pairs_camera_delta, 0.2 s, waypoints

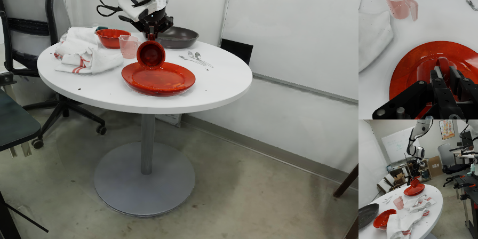R -89 -269 787, -12 26 96, 99 2 12, 13. Camera 361, 10 -84 -53

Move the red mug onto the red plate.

position x=+24 y=+6 z=+11 rotation rx=+9.4 ry=-0.2 rz=+2.3 grip=-13
